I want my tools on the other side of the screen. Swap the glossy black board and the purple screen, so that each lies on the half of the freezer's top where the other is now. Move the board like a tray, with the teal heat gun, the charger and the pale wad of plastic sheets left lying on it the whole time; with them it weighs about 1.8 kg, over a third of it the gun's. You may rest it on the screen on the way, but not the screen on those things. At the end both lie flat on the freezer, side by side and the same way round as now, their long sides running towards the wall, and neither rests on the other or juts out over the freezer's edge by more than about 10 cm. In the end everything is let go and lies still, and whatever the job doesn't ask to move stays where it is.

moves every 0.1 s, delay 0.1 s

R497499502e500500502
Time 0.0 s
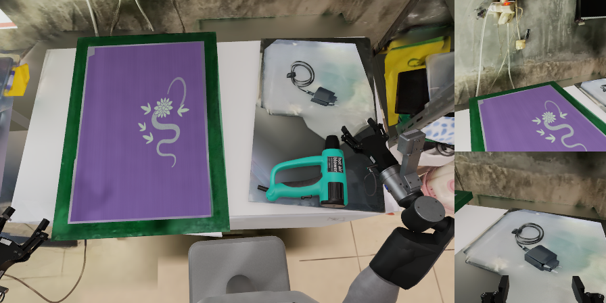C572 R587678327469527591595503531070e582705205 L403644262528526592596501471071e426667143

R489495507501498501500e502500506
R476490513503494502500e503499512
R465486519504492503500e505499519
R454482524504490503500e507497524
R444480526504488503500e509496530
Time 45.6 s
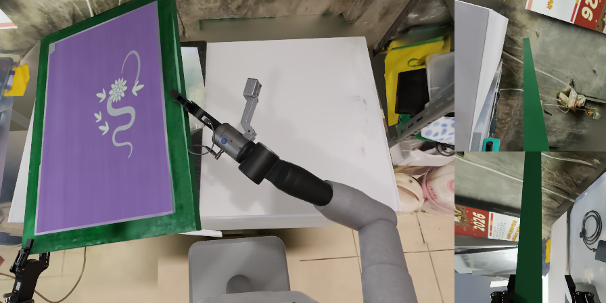C572 R469660336427516566528596508053e587676262 L376696251515487598473404492032e413652146

R506495500 L503492503e506503496
R505495500501499502490 L503492503
R504495499 L502492502502500501490
R504494499 L501492502
R503494499 L501493502
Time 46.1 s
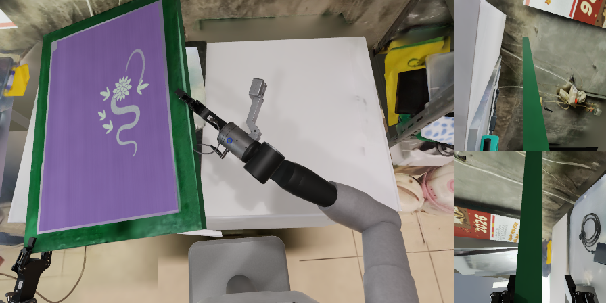C572 R472660337427514566526596508053e590677261 L379694252517487598475404492032e415652145

R503494499502500502490 L502493502501500501490
R503495499 L501493502
R504495499 L502494502
R504494499 L502494502502501501490e504505498
R504494499502499502490 L502493502e504505499
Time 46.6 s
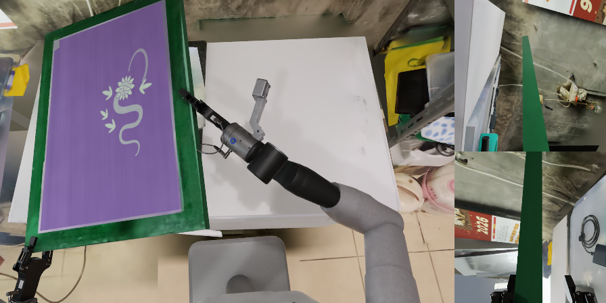C572 R474660337427514567525596508053e591677260 L380694253517487598476403492032e415651145

R503494499 L501492503
R503494499 L501493503
R503494499 L501493502
R502494498 L500493501
R500494498 L499494501
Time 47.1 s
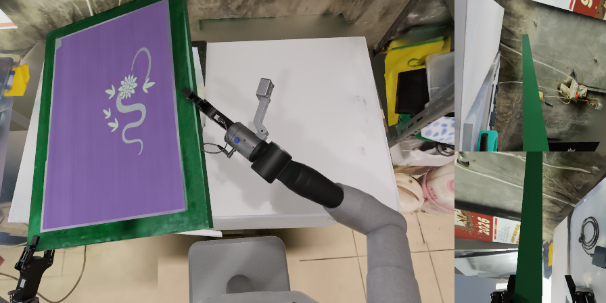C572 R476660337427513567524597509053e593677259 L382693253519487597477403492032e416652144

R499494498 L498494501
R499495498 L498495501
R499495498 L498495501
R499495498 L498495501
R499495499 L499495501
R499497499 L499497501
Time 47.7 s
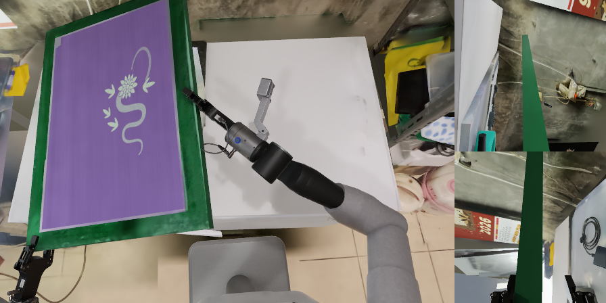C572 R476659337426512567524597509053e593677259 L381692253519487597477403491032e416652144

R499498499
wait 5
R506500500500500501490 L505497501500502502490
R512500501500501502490 L509495503501503502490
R516502502 L513495504500503502490
R516503503499501502490 L514495504500503502490
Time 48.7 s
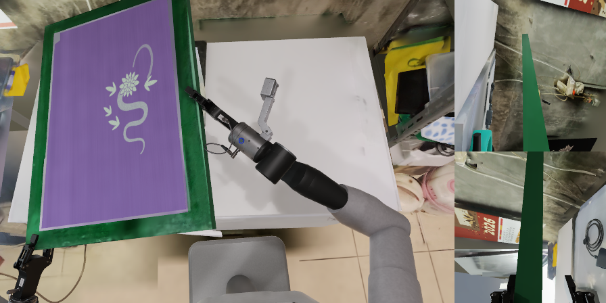C572 R478658337426510567522597511053e595678258 L382690254520485597478403490032e416652144

R516503503499501502490 L514494503500503502490
R516503503499501502490 L514495503500503502490
R516503503499501502490 L514495503500503502490e507504496
R516503503 L514495503500503502490e507505497
R516502502499501502490 L513495504501503502490
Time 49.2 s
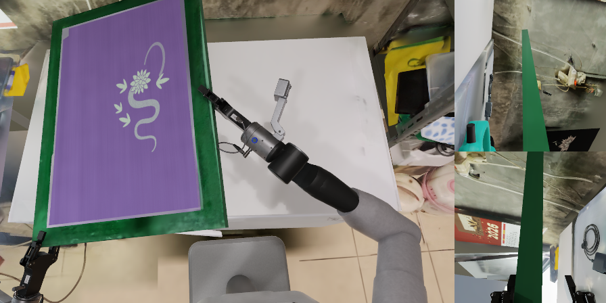C572 R486658338427507568519598510053e601678254 L389687256525486596481402490032e418652142

R516503502e507507488 L513495504501503502490
R516504502499501502490e506508488 L514496504500503502490
R516504503 L514495504500503502490
R516505503499501502490 L514496504500504502490
R516504502 L514496503500504502490
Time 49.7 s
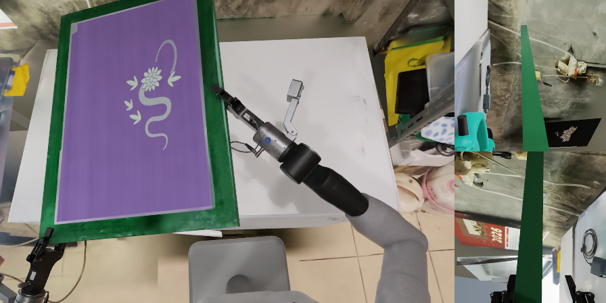C572 R493658339427505568516598510053e605680250 L394685258529485595484402490032e419652141

R516504502499501502490 L514496503500504502490
R516504502e506505489 L514496503500503502490e504503498
R516505502499501501490e505507488 L514497504500503502490e505504498
R516505502499502501490 L514497504500503502490
R516505502499502502490 L514496504500504502490
